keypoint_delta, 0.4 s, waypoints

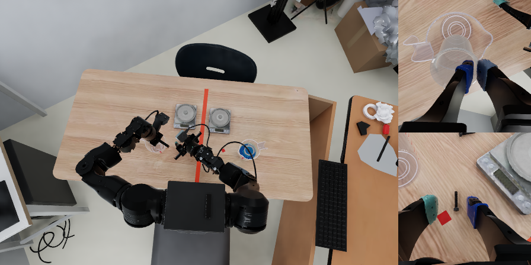R -75 1140 314, -56 64 52, 68 0 73, 29. L -167 1026 284, 12 99 1, 82 -10 -56, 5. Camera 1182, 1 96 30, 100 -1 0

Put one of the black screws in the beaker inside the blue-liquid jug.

R499503502497500497504500503 L500500500496500503504499497
